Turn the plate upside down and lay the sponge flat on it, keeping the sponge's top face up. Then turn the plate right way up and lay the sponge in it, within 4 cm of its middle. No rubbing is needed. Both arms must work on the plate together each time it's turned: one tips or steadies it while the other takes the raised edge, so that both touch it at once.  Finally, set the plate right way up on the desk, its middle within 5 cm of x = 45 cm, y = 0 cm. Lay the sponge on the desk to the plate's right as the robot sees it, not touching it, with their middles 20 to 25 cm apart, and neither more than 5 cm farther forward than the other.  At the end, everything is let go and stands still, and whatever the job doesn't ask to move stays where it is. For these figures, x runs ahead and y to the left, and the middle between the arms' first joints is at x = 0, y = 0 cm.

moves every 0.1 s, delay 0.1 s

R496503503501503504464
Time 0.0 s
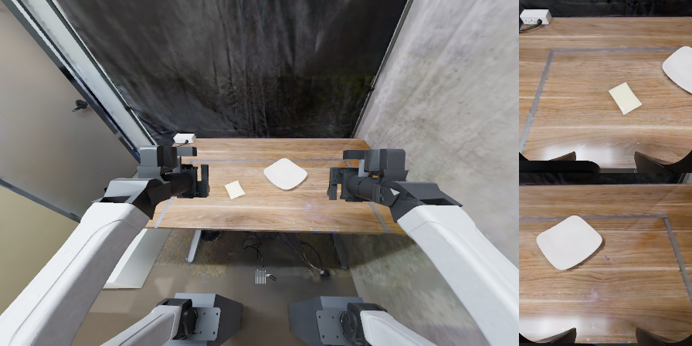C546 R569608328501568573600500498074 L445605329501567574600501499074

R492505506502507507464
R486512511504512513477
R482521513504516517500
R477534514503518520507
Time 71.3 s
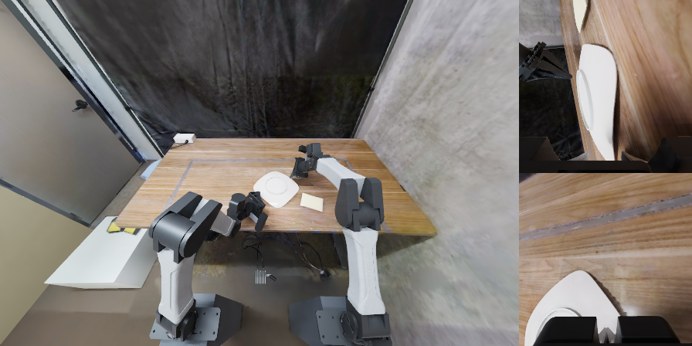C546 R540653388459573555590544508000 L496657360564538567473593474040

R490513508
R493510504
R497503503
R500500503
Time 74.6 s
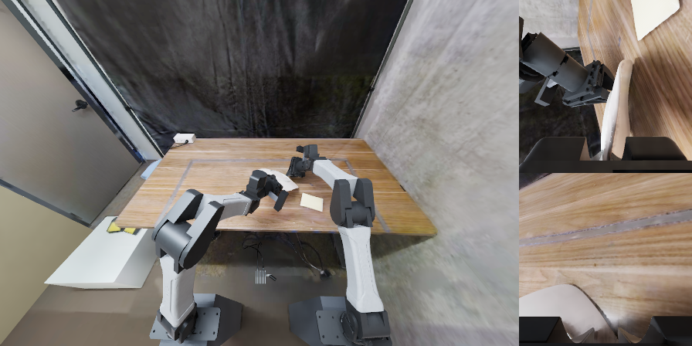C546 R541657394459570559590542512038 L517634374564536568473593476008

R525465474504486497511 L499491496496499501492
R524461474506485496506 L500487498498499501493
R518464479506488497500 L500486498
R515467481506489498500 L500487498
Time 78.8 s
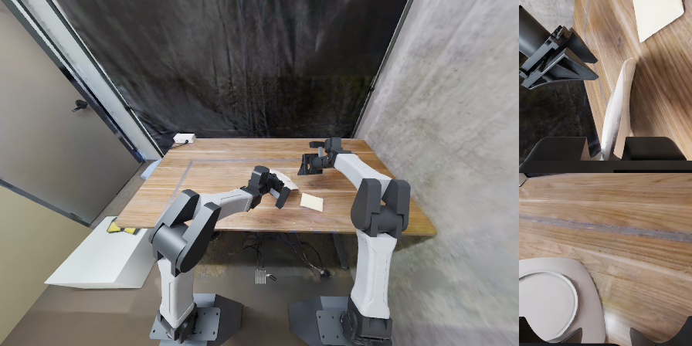C546 R554642384451567556587532538059 L517633373563541566471591471007

R502496494 L501496501
R502496494 L500496502
R501496494 L500496502
R501496495 L500496501
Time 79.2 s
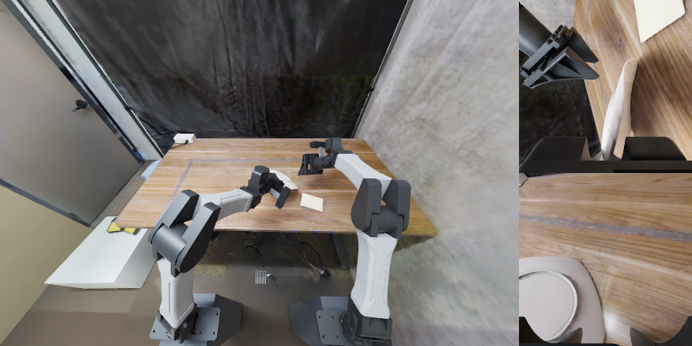C546 R555642384451567555587532538059 L517632373563541566471591471007

R500496495 L500496501
R500496495 L501496501
R500496495 L500496501
R500496495 L502489503500501501514
R500496496 L503481504500502502512
R500496496 L503482503496502507515
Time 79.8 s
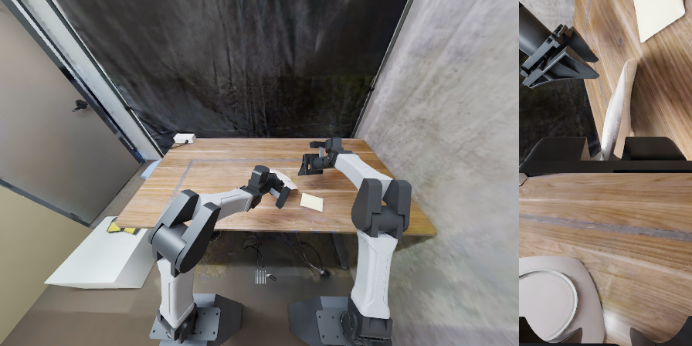C546 R555642383451567555587532538059 L517632374562541566471591471015

R500497496 L502489500492502511500
R500496496 L500500497490501513500
R500496496 L498512494489501513500
R500496496 L495520492491501510488
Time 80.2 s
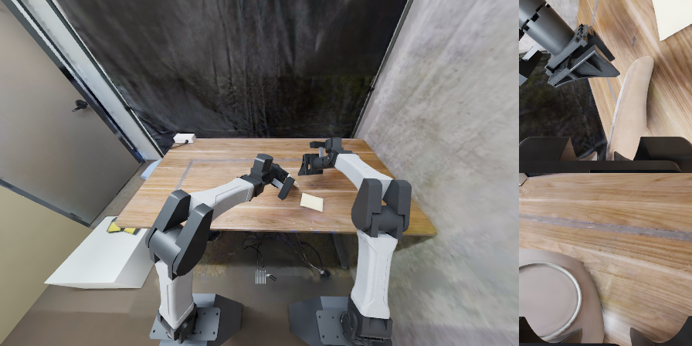C546 R555642383451567555587532538059 L520621376561544565467590470021

R500496496 L493520493493500506488
R500496496 L495520495497500502484
R500497496 L497517498500500498494
R501498497 L497519499
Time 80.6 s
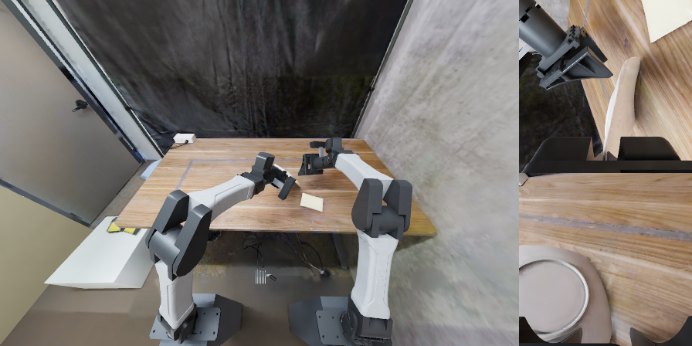C546 R555641383451567555587532538059 L519623375560550563464587466003

L499515502502500497500
L500508504503500497500
R501502499 L500508504502500498498
L500508504502500498498
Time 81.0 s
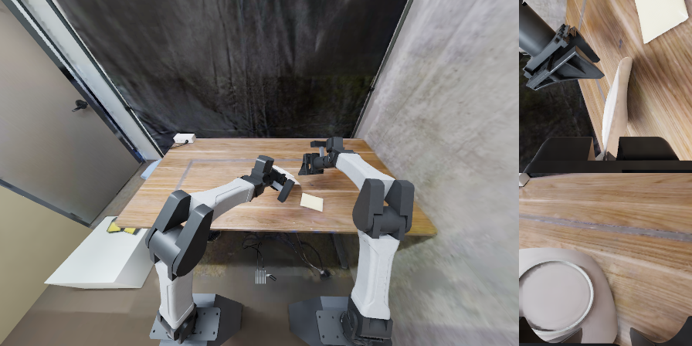C546 R555641383450567555587532538059 L518626374560550563464587465002

L500508504
L500508504
L500508504
L500508504
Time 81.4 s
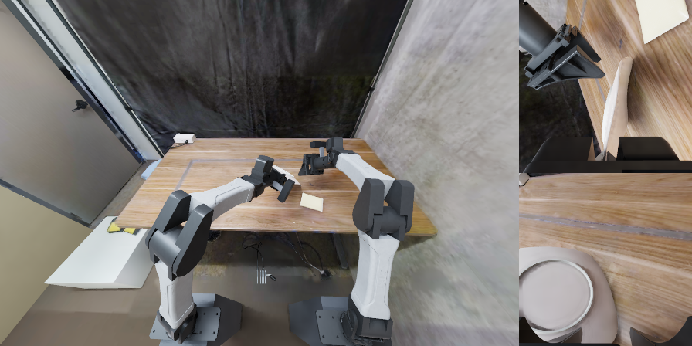C546 R555641382450567555587532538059 L518626374560550563465587465002

L500508503
L501507503
L501506502
L502506502
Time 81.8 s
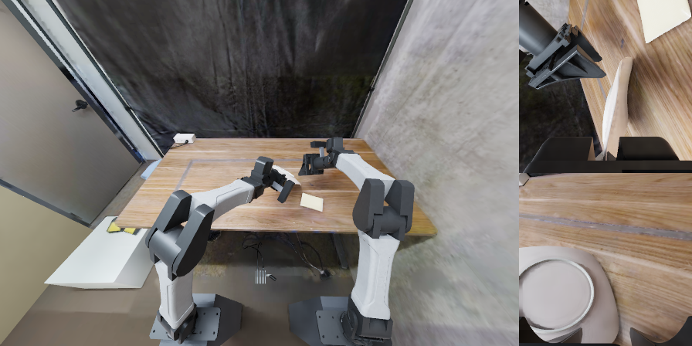C546 R555641382450567555587532538059 L519626374560548564466588467002

L501508502
L501508501
L501508501
L501508501
L501508501
L501509501
L501508501
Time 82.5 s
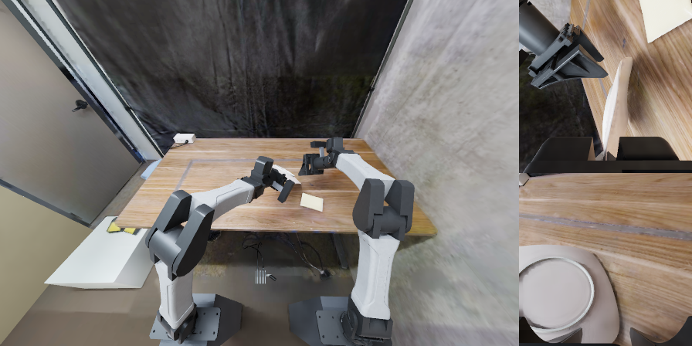C546 R555641382450567555587532538059 L519625374560547564466588467002

L501509501
L501510500
L501510500
L501510500
L501510500
L501510500
L501510500
L501514500
L501519500497500502498
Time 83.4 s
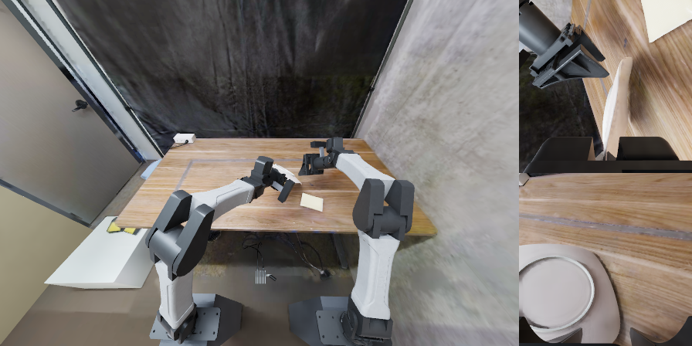C546 R555641382450567555587532538059 L519625375561546565466589468002

L501519501497500502498
L502516502497500502498
L502512503498500501514
L503512504498500502506
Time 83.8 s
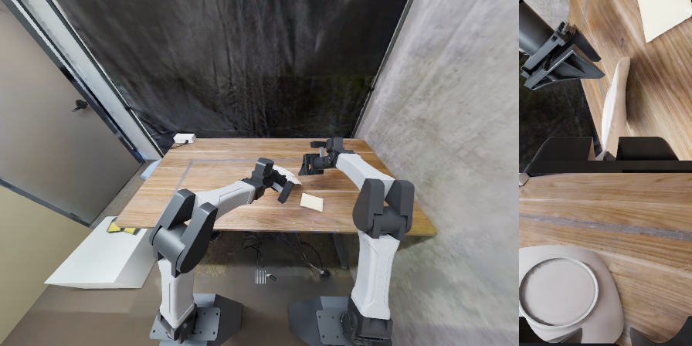C546 R555641382450567555587532538059 L519628375560547564466588468002

L504512505497500502508
L505511505497500502500
L505508506498500501506
L505506506
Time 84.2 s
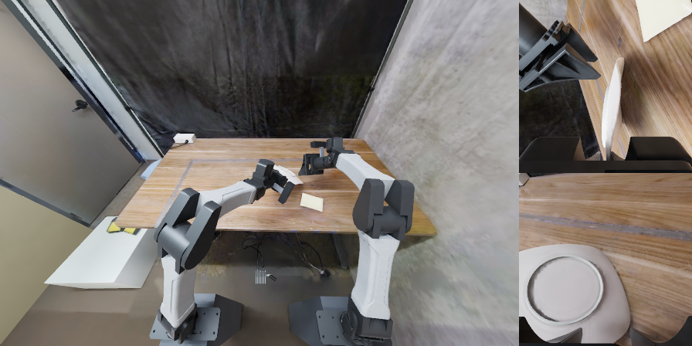C546 R555641382450567555587532538059 L520631376560547564466588467012

L505505506
L505504507
L504503505
L504502504
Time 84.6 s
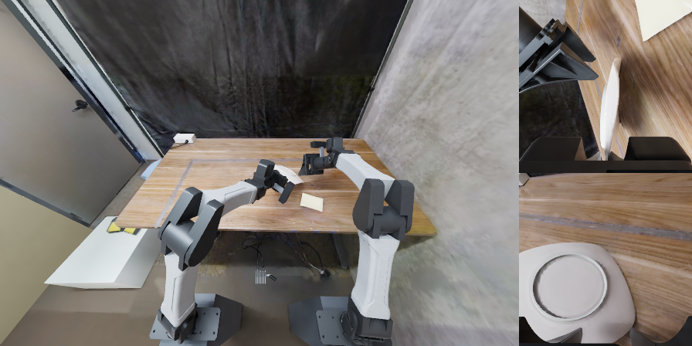C546 R555641382450567555587532538059 L520632377560548564466588467011

L503501503
L503501503
L503501503
L503501503
L503501503
L502502501
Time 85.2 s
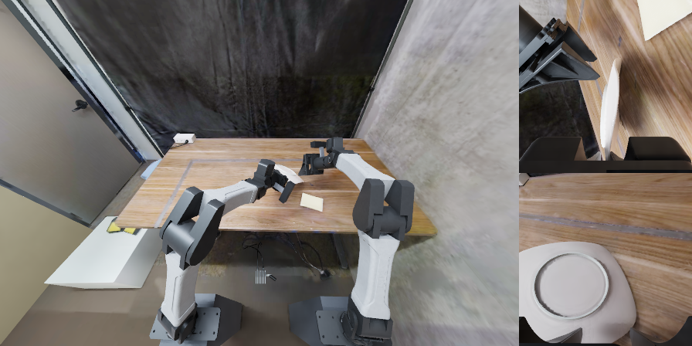C546 R555641382450567555587532538059 L521631378560547564466588468011

L500505499497500502500
L499507498497500502500
L500507498497500502500
L499508497497500502500
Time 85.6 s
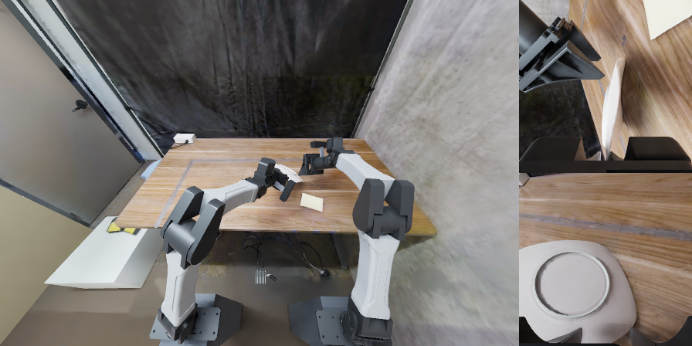C546 R555641382450567555587532538059 L521630379561546565467589468011

L499508497497500502500
L499508497497500502500
L499508497497500502500
L499508497497500502500
L499508497497500502500
L499508497497500502500
L499507497497500502500
L500506498497500502500
L500504499
hold
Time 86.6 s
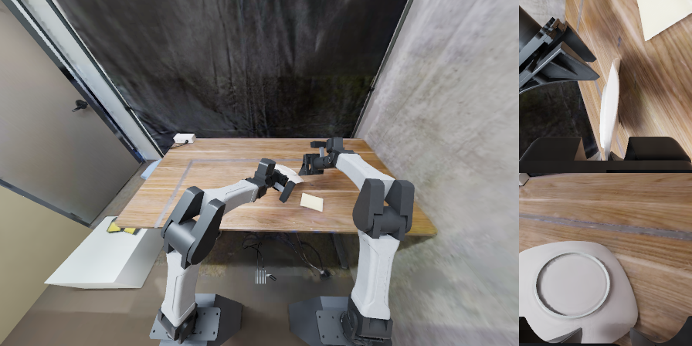C546 R555641382450567555587532538059 L521632378560548564465588466011

hold
hold
hold
R503502512504498498500
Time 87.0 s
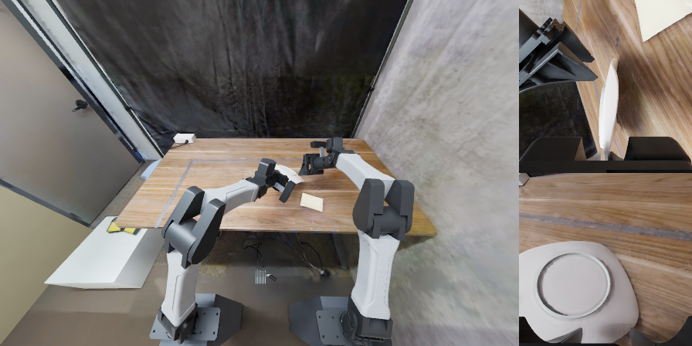C546 R555641382450567555587532538059 L521633378560549563465587466011

R505504524507495496500
R506509538511493494500
R507517548514491493500
R506527545512491493500
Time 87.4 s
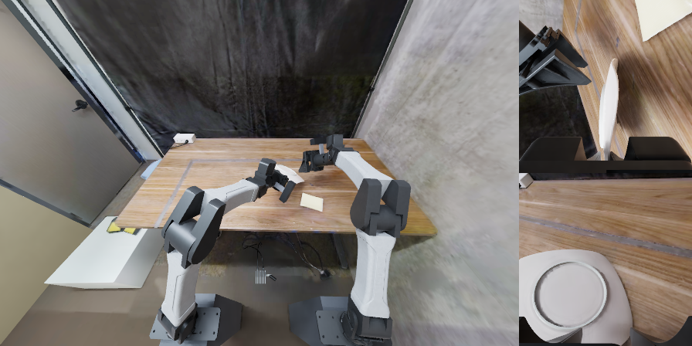C546 R556639389450564558586526544059 L521632378560549563465587466011

R505534544513490492500
R504533546515490491500
R503527543515491492500
R501524540517491491500
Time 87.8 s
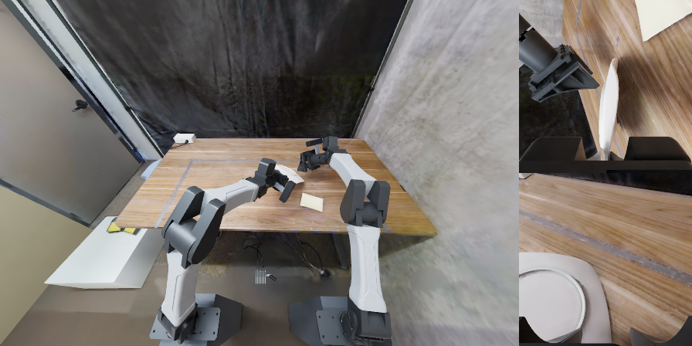C546 R557647400449562560583515554059 L521632378560549563465587466011

R499522535518491491500
R497521531517491491500
R495522527516492491500
R495522522515493492500
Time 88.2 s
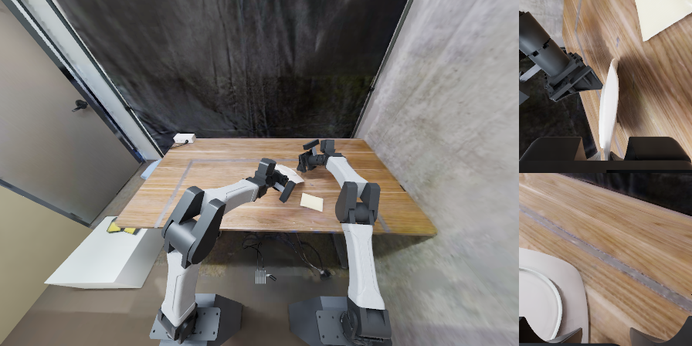C546 R558652408449557564579501561059 L521632378560549563465587466011

R494521517513494493500
R492523511509495495500
R491519508506497497500
R490515507505497498500
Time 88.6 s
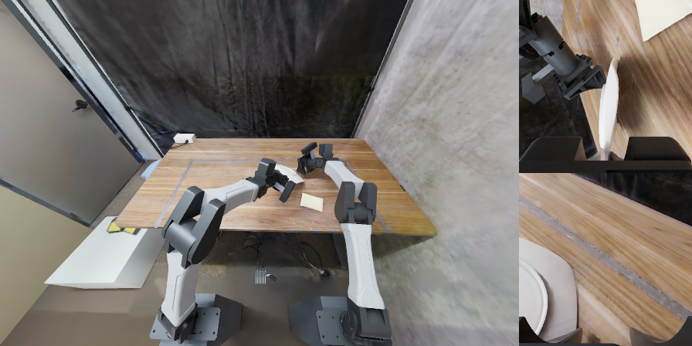C546 R559657410449554567576492564059 L521632378560549563465587466011

R489515506504498499500
R488516505504498499500
R488515504503498499500
R489511504503498499500
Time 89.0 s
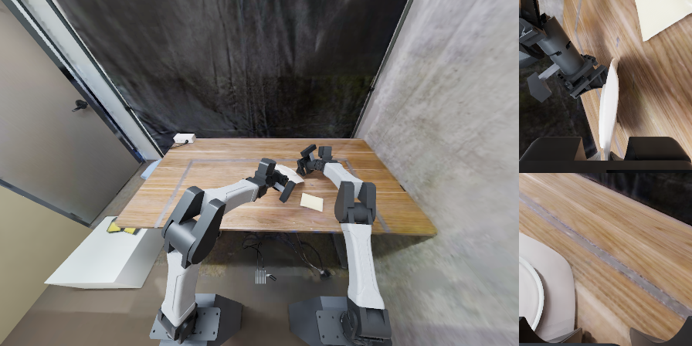C546 R559660411449553568576490565059 L521632378560549563465587466011

R490508504
R490508504
R490509503
R490509503
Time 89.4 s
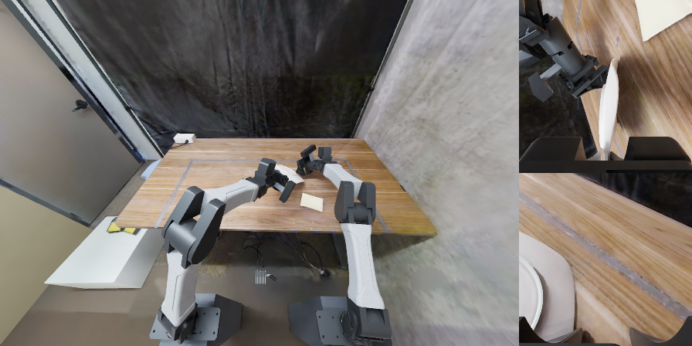C546 R559660411449552568575489565059 L521632378560549563465587466011

R490509503
R490509503
R490509503
R490509503
R491509502
R494510501
R500511500
R503511500
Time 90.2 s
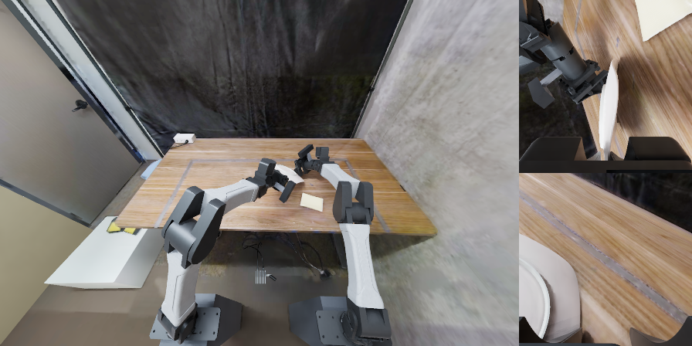C546 R555659412447551568574487566059 L521632378560549563465587466011

R504511500
R504511500
R504510500
R504510500
R504510500
R504510500
R504510500
R504510500
R504509500
R504509499
R503509499
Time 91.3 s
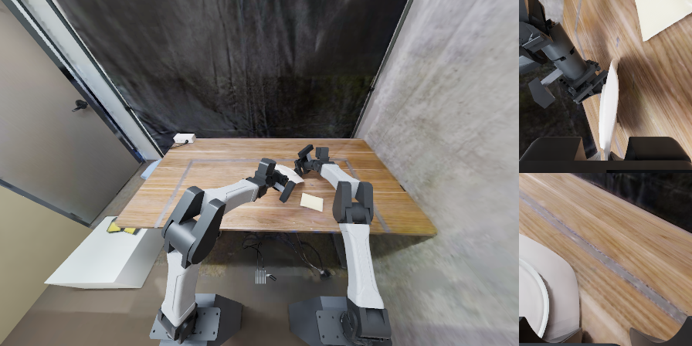C546 R555660412448551568574487566059 L521632378560549563465587466011

R503509499
R503509499 L502501502
R503509499 L503502504501500500500
R503508498 L507501507502500499500
R503509498497501500500 L509502509503500499500
R503509498497501500500 L508502507503500499500
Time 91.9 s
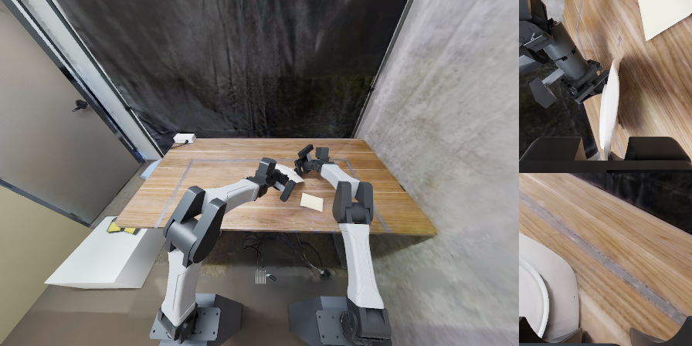C546 R555659412448550569574486566059 L522632379560549563465587466011

R503509498497501500500 L509500507504500498500
R503509497497501500500 L509496508504500497500
R502509497497501500500 L510493511506500497500
R502509497497501500500 L509491510506500497500
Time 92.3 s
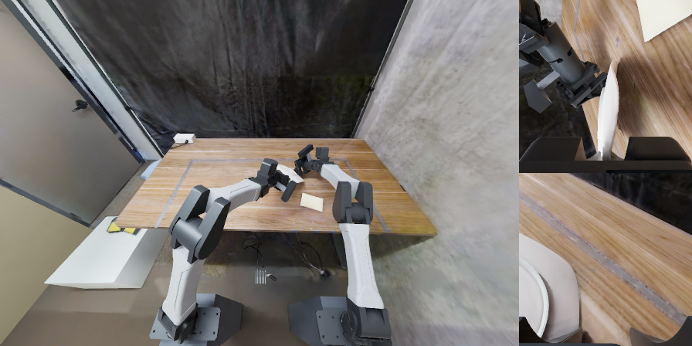C546 R556660412448550569574486566059 L524635380560549563465587466011

R503509497497501500500 L509490510506500496500
R502509497497501500500 L509489510506500496500
R502509496496501500500 L509490509506500496500
R502510496496501500500 L507491507506500497500
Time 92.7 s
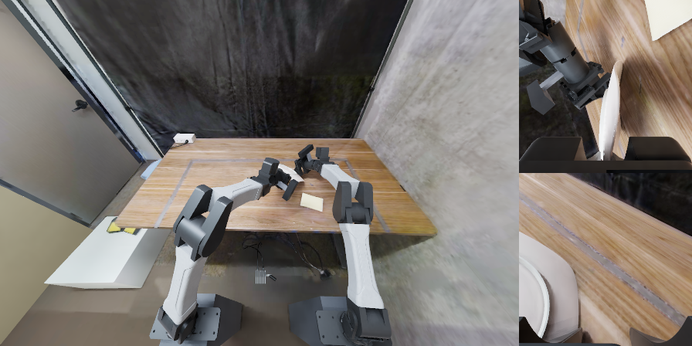C546 R556659413448550569574486566059 L525634382561547564466588468011

R501510496496501500500 L505492505505500497500
R501510496496501500500 L504493504504500498500
R501510495496501500500 L504494504504500498500
R501510495496501500500 L504494504504500498500
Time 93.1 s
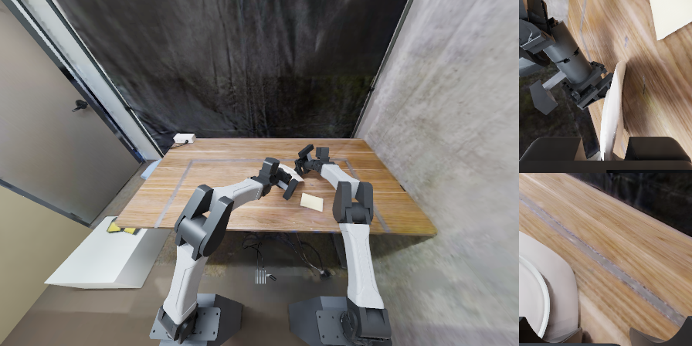C546 R556659413448549570574486566059 L526633383561546564466589469011

R501510495496501500500 L504494504504500498488
R501510495496501500500 L504494504504500498488
R501511495496501500500 L503495504503499498500
R501511495496501500500 L501499502
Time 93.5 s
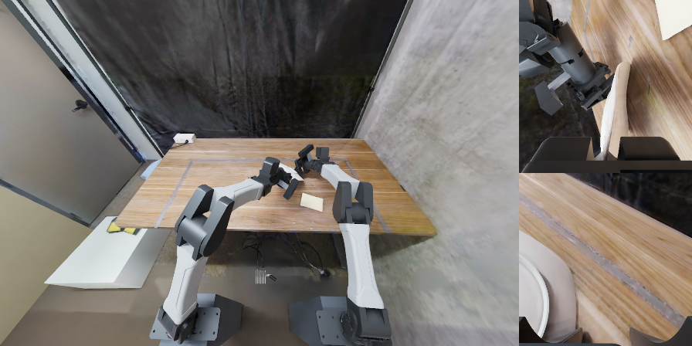C546 R556659413448549570574485566058 L527632383562543565467590471003

R501511495496501500500 L500500502
R501511495496501500500 L500500502
R501510495496501500500 L500500502
R501511495496501500500 L500500502
R501510495496501500500 L500500502
R500510495496500501500 L500500502
R500510495496500501500 L500500502
R500510495496500501500
